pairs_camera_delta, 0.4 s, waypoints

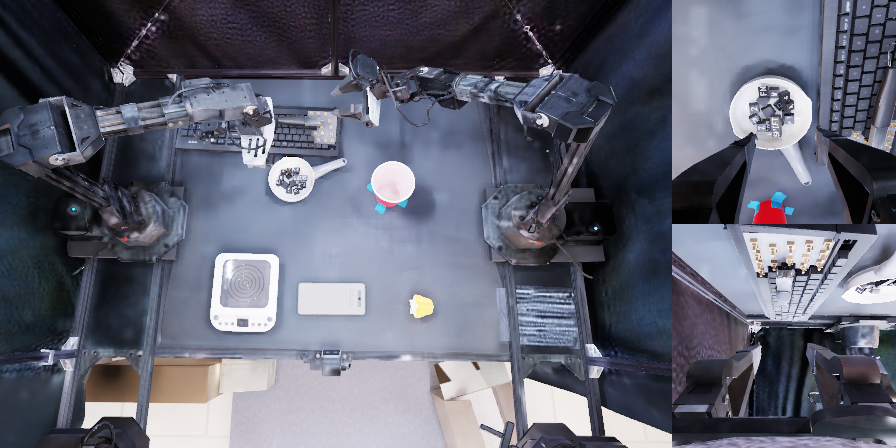R -2 -290 974, -89 7 46, -4 97 -23, 43. L -155 -164 931, -1 25 97, 6 -97 25, 47. Camera 1004, -1 -25 -97

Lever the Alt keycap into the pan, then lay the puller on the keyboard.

done
